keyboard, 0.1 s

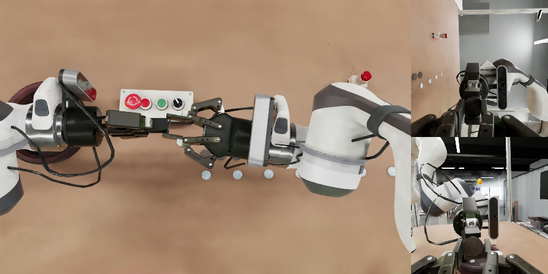R -52 635 139, -99 -6 16, 16 0 99, 33. L -69 633 139, 100 1 1, 1 -100 0, 27. Camera 892, 2 98 18, 100 -2 0

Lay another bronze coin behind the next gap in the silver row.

R> w1 x33 L> x27
